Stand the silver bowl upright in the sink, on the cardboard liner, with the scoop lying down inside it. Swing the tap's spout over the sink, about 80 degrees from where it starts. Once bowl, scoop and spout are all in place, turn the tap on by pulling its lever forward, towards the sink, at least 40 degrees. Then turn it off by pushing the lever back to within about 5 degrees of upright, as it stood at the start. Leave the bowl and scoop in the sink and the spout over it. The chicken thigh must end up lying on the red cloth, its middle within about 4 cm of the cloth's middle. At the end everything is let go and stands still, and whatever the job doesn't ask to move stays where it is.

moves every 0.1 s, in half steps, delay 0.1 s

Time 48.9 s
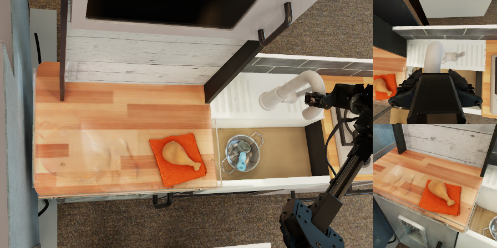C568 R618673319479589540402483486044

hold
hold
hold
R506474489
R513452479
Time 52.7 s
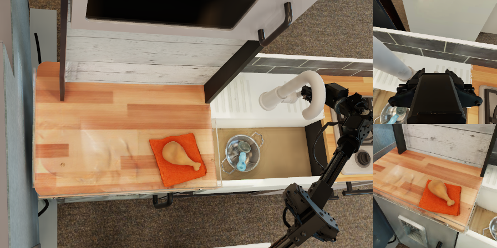C568 R632697334480574564404498472034

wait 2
R500502500500500500467
R500502500500500500466
R500500500500500500481
R502500499499500498488
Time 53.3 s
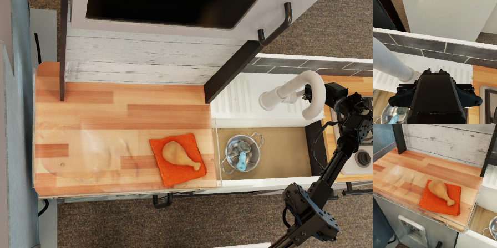C568 R632697334480574565404497473013

R502500499499498498488
R500498500500498500488
R501498493516500502490
R502500484533500501490
R504498479539502499490
R506500478537502499490
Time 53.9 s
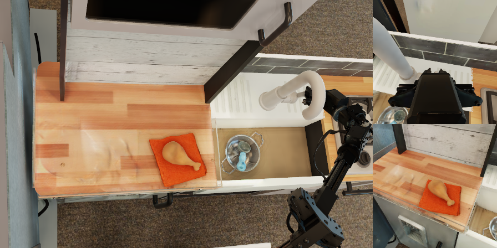C568 R632697331477559577404500472013

R503500481537502499490
R505502482537502499490
R505506482535502500490
R503508481537500499490
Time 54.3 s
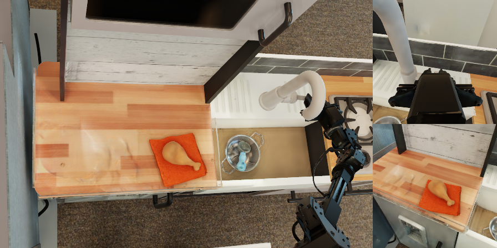C568 R632698328478536591403504475013

R502506488521500498490
R501506491518500497490
R502506490525498498490
R504508489525498498490
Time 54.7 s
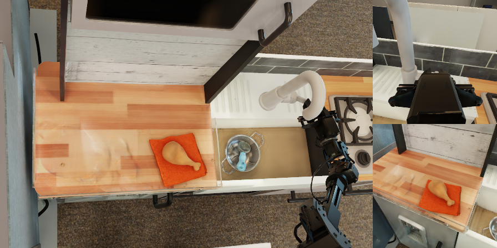C568 R632699326478519596403507477013

R502506490524500496490
R501508491527500497490
R501508491527500497490
R502506495515500495490
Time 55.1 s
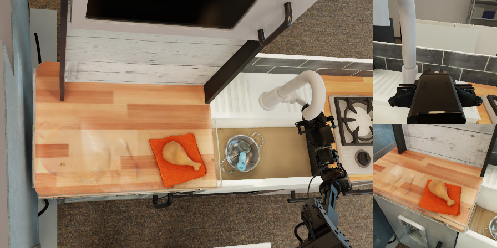C568 R632701324478501598403510478013

R502502499507500495490
R502498499504500494490
R500498500504500494490
R500500500502500495490
R501498502502500495490
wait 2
R501494506485500496490
R499490513469500494490
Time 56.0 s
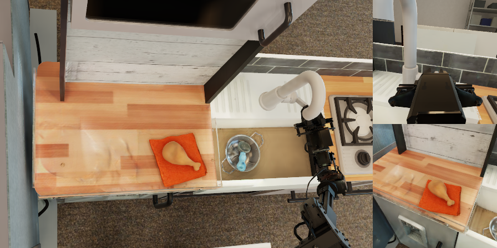C568 R632701324478500598403510478013

R501488517458502494490
R500484520458500494490
R500486520458500494490
R500488520458502494490
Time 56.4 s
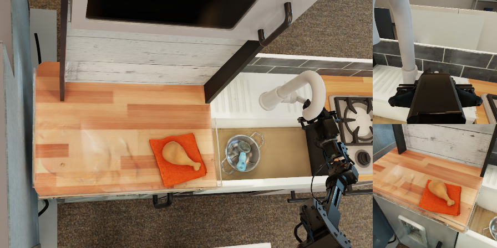C568 R632699327477528593403506475013

R499492522458502494490
R499492522460502493490
R497494514476502495490
R498496512479500496490
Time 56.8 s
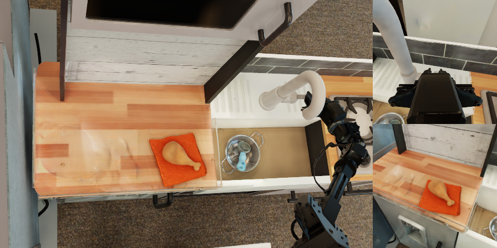C568 R632697330478550584404501474012

R499500513472502497490
R498498516475500498490
R499500513475500498490
R498500516472500497490
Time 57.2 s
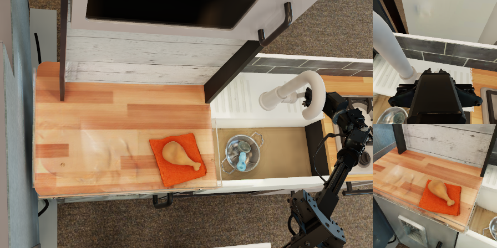C568 R632697332478565573404498473012

R498502516472502497490
R498502512483502496490
R500502504495502498490
hold
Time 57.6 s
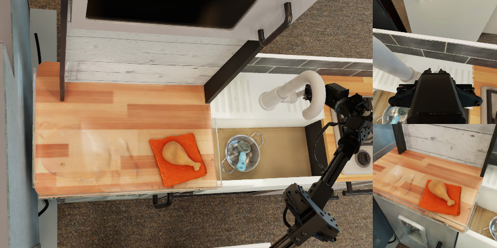C568 R632697334478573565404495473012

hold
R501500502497502497521
R501502502497502497521
R497500503499504503515
R501500497498506505500
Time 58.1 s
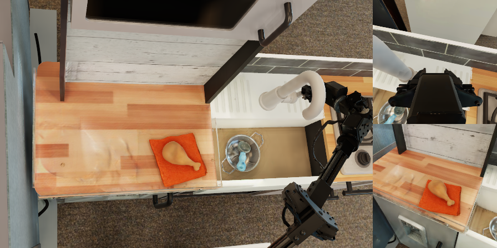C568 R631697335479574564405500469032

R503498497499504503500
hold
hold
R508486488501502502505
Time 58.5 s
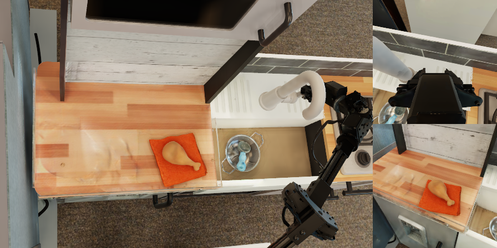C568 R631697335479574564405499470032

R516478476501502502505
R517464464498500501507
R523444453500500500505
R522440449502500499506
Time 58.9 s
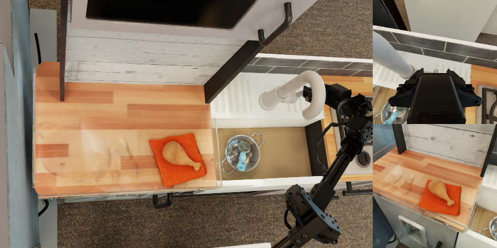C568 R633693330479574564404498471040

R522442451
R511466469
R503484486
R497494493
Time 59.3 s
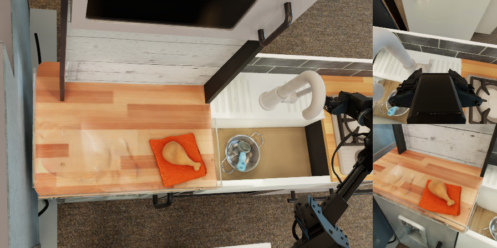C568 R637686325481574565404499473044

R496496495
R496494495
R494496496
R497494497
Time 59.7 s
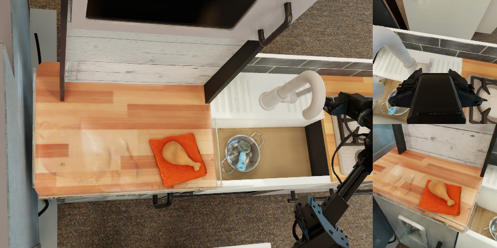C568 R637686324481574564404499472044

hold
hold
hold
hold
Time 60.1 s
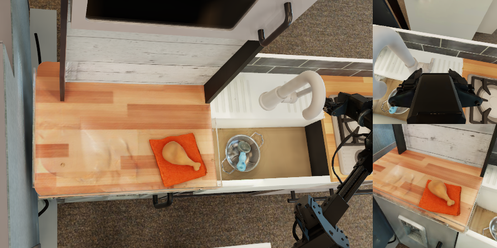C568 R636686324480574564404499472044

hold
hold
hold
hold
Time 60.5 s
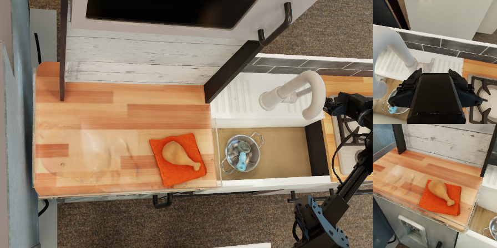C568 R636686324480574564404499472044

hold
hold
hold
hold
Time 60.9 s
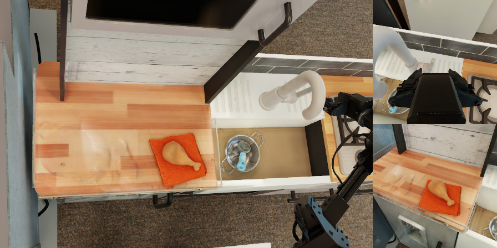C568 R636686324480574564404499472044

hold
hold
hold
hold
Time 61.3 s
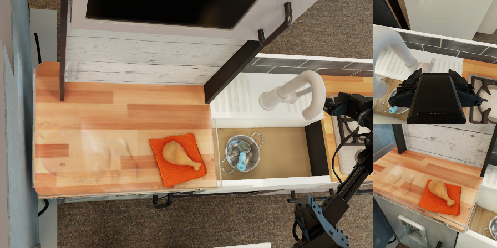C568 R636686324480574564404499472044

done
